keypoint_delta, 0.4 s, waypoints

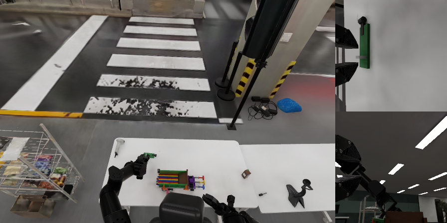R 290 1184 366, -80 -39 45, -37 92 14, 25. L -145 1350 746, 8 71 70, -99 1 11, 26. Camera 1398, 2 72 69, 100 -3 0

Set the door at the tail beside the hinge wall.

R500500500501496499498504501 L499520520495500501504501500
